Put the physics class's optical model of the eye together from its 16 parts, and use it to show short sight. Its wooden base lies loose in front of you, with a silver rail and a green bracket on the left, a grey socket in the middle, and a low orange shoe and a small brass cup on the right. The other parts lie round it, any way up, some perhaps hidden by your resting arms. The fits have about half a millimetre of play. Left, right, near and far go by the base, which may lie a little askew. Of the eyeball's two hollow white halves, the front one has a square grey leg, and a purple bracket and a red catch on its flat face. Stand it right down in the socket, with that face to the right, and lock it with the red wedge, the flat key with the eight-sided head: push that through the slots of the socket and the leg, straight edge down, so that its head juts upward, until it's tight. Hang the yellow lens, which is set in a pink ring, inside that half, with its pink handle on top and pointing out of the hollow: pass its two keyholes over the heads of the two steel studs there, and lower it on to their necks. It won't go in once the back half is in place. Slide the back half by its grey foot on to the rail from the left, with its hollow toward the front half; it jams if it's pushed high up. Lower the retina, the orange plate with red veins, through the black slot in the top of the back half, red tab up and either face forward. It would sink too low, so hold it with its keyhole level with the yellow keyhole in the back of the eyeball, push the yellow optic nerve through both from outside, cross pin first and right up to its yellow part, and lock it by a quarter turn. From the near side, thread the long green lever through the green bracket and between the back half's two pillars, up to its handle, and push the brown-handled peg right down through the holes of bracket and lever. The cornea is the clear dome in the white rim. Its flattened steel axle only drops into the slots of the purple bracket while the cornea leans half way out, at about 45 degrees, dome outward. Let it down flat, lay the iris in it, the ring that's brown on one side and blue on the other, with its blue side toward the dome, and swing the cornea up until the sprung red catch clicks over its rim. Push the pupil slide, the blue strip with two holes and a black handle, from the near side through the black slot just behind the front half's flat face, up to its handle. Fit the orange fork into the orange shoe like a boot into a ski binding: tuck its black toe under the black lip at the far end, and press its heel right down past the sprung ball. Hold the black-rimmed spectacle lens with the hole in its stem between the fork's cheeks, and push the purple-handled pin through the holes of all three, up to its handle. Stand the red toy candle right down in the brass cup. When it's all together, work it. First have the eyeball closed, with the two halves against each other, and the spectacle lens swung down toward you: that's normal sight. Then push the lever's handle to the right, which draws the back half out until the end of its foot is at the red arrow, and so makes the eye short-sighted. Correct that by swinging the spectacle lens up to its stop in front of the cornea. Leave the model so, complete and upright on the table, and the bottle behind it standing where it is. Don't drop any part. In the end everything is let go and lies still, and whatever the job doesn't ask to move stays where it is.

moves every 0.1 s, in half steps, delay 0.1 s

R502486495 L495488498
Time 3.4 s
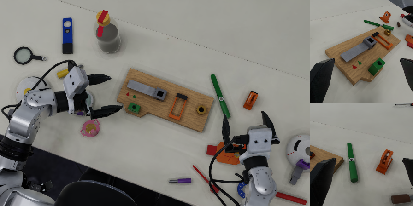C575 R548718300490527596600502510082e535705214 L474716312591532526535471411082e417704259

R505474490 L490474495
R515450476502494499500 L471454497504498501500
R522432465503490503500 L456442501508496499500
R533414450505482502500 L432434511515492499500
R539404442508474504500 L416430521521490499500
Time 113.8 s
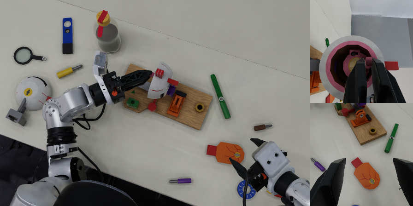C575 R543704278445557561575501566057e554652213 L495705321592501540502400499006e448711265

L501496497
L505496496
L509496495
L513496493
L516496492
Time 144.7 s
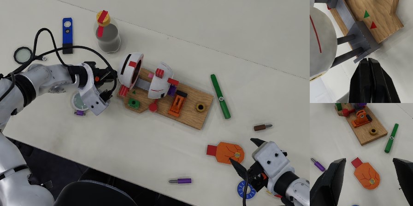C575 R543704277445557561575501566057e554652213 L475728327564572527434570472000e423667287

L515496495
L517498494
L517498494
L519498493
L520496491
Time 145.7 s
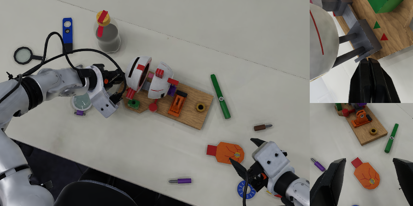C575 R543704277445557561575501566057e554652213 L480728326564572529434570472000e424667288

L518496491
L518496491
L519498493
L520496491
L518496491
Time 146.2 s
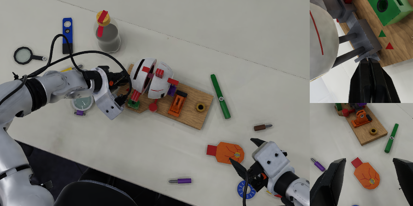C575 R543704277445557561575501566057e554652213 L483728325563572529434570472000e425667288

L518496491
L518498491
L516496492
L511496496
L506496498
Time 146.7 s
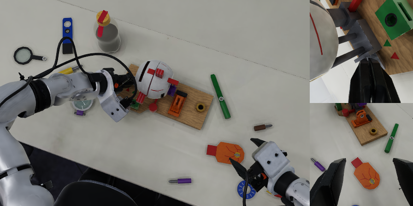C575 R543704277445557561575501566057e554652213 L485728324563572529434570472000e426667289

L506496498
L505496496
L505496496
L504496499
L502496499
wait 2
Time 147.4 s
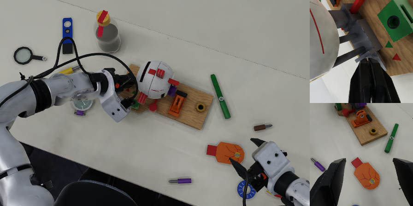C575 R543704277446557561575501566057e554652213 L485727324564572528434570472000e426667289

hold
R496506501495496491500
R494512502490492484500
R488518502486486473500 L489494500
R484522503482482468500 L478488499499498498500
R484524503481480464500 L465484497492492496500
R485526505480480462500 L458484494483486495500
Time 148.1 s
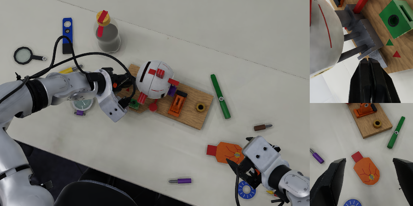C575 R540708278452573548567496574057e555653216 L482724323565571528436571470000e423665287

R489526504480480462500 L460484489474482492500
R489526504480482462500 L464484483468478488500
R492524503480482462493 L467486484466476487500
R492524503480482460493 L466486482466474487500
R492522503482482460491 L466486482466474487514
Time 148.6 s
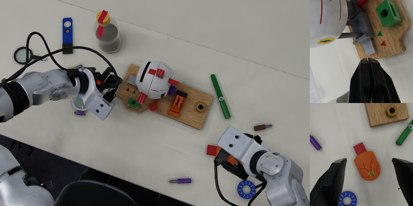C575 R536714279467589530553492584050e556657224 L475720320567570523449567446001e417662282

R494522502482482460495 L466486482464474487513
R496524501482482460495 L468486482464474487526
R496524501480482460500 L468486482464474487517
R499524503482482460500 L466486482464474487524
R499524503482484460500 L466486482463474485516
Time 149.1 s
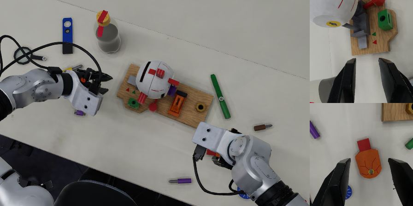C575 R533718280485598514539492592045e555661236 L469716317570569520465557426034e412660278

R499524503482484460500 L466488482463474485523
R498522505482482462500 L466488480463474485515
R499520504484482461500 L466490480462474488508
R500520506484484461500 L466488480462472488500
R501516508486486465500 L466490480462472488500
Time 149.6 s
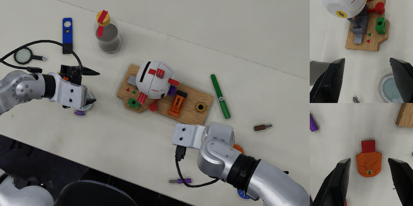C575 R529724280512599499521499598045e548662252 L462710313574565517488538408056e408658271

R503512509489488470500 L464490481461472486500
R507504508495494480500 L464490481461474486500
R506500506500498489500 L466490482464476487500
R507496508504500494500 L476498485472482493500
R503494509505498496500 L478500486475484494500
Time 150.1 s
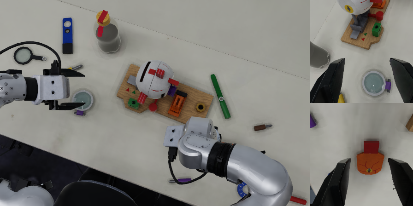C575 R529725280522597494519502598045e543662258 L456706310578561515505518402056e405657265

R501494510503496497500 L478502486476486493500
R501496508503496497500 L476500487478484493500
R501496508 L479500488479486495500
R500498506 L481502488479486495500
R499498504 L481502490479488495500
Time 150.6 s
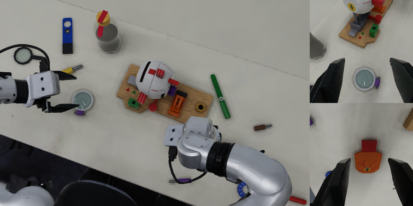C575 R530725281523597496517500598045e543662258 L453705309579559515513508401056e404656263

L481500490481488494500
L487502492484490497500
L492504494489494500500
L494508496494496500500
L492508496
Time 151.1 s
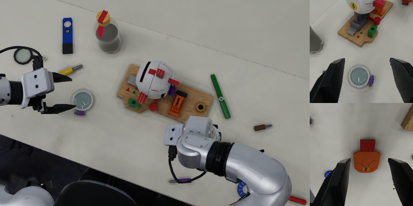C575 R530725281524597496517500598045e543662259 L452704308580558515518501402056e403656261

L494508496
L492510496494498502500
L494510496494498502500
L497508497
L499504496
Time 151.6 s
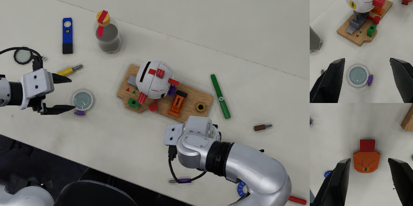C575 R529725281524597496517500599045e543662259 L452704308580558515519499402056e403656261

hold
hold
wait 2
R504516499
R508530497500502500500
R508532497
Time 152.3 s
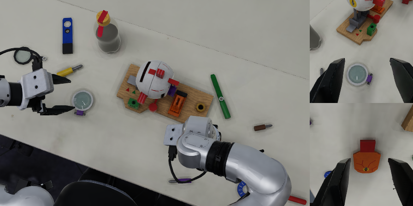C575 R530727281523597496517500598045e543663258 L451705308580559515519499402056e403656261

R508528497
R506524498
R505524496
R504522499497502499500
R504520499
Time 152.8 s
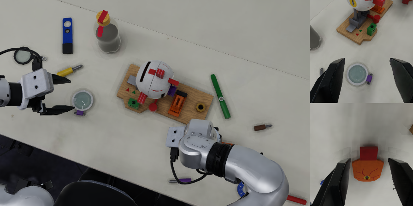C575 R531732281524597495518500598045e543667258 L451705308580559515519499402056e403656261

R503520497
R504520494
R502516495
R503510497500500500488
R501506497500500500488
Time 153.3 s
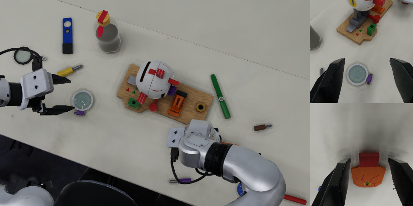C575 R531735281524597495519500598037e543669259 L451705308580559515519499402056e403656261

R501504496498500501493
R501504496
R500504494
R501502496
R501502496500500500467
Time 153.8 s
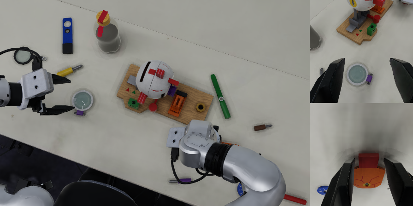C575 R531735281524597495519500598034e543669258 L451705308580559515519499402056e403656261

R501500497500500500467
R501500497500500500478
R499500498498500501478
R500500500500500500478
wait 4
R500486500
R500472500
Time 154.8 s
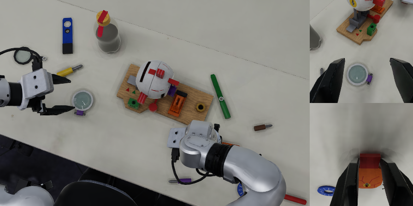C575 R532735281524597495519500598023e543668258 L451705308579559515519499402056e403656261

R495454504502500506490
R489444506501502510490
R479440518506502523490
R467440526509502533490
R463440532512502540490
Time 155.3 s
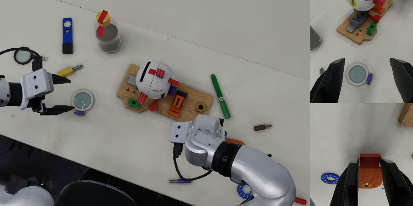C575 R531724283516599498522499598023e546661255 L451705308579559515519499402056e403656261

R458438538513500544490
R458436542516500545490
R458434544516502545490
R458434542515502543490
R460432542515504543490
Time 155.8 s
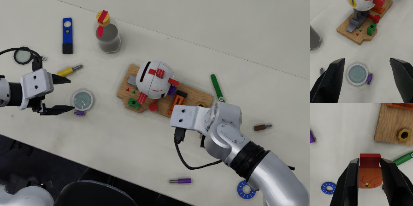C575 R523711291482598507524497597023e550658250 L451705308579559515519499402056e403656261

R461432541518504545490
R463432540516504545490
R463432540516504545490
R461430541516504545490
R461428539516504545490
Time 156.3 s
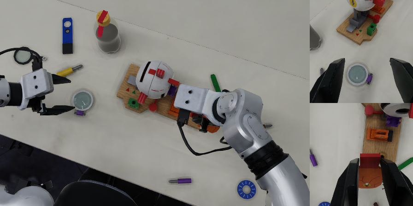C575 R517699299455587518529496595023e550658249 L451705308579559515519499402056e403656261

R463428539516502545490
R463426539516502545490e497516510
R463426539516504545490e496518512
R463422540518504547490
R467420539518504547490
